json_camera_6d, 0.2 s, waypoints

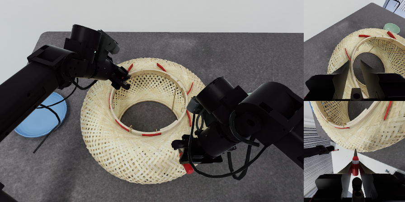R 80 140 484, -47 59 66, 86 15 48, 17. L -83 -82 632, 51 0 86, 70 59 -41, 30. Camera 700, 1 -54 -84
{"right": {"position": [0.080, 0.140, 0.484], "rotation": [-0.184, -0.796, 0.577, 0.863, 0.150, 0.483], "gripper": 0.017}, "left": {"position": [-0.083, -0.082, 0.632], "rotation": [0.507, -0.807, -0.303, 0.696, 0.591, -0.409], "gripper": 0.030}}

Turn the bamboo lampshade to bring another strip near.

{"right": {"position": [0.080, 0.140, 0.484], "rotation": [-0.184, -0.796, 0.577, 0.863, 0.150, 0.483], "gripper": 0.000}, "left": {"position": [-0.100, -0.076, 0.625], "rotation": [0.396, -0.881, -0.260, 0.836, 0.463, -0.296], "gripper": 0.030}}
